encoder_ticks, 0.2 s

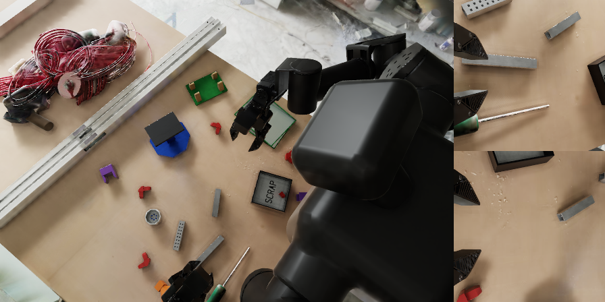R joints -14 -46 48 -136 21 58 68, 273 -75 49, -2 42 -91, 100 5 0, 59. L joints 64 40 37 -131 -13 -8 -74, 126 314 59, -3 -45 -89, -100 8 -1, 42. Camera 137 185 964, 17 -22 -96, -79 -62 0
1883,1523,2590,503,2283,2705,2825,59,2773,2505,2468,562,1905,1959,1202,42

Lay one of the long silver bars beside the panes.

1927,1495,2536,490,2259,2709,2804,60,2737,2529,2440,572,1918,1971,1195,42
